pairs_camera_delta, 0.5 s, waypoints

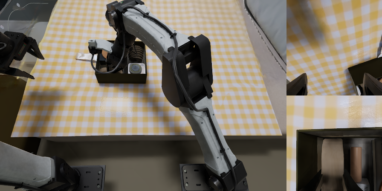R -128 -98 575, -48 58 66, -6 -77 64, 22. L -331 -88 449, 15 33 93, 25 -92 29, 66. Camera 551, 0 -41 -91

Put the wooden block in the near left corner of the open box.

R: rotation rx=+0.5 ry=-0.2 rz=+0.1 grip=+13 | L: position x=+0 y=-1 z=+0 rotation rx=-0.2 ry=+0.3 rz=+0.0
